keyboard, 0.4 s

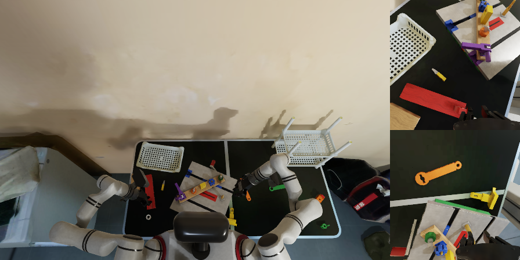R 214 1157 291, -47 86 -20, 3 -21 -98, 25. L -243 1177 254, 33 94 1, 51 -17 -85, 22. Camera 1329, 0 87 50, 100 0 0

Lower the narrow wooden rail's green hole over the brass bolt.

R> d44 r3 s8 k4 e14 l8 z2 L> x1
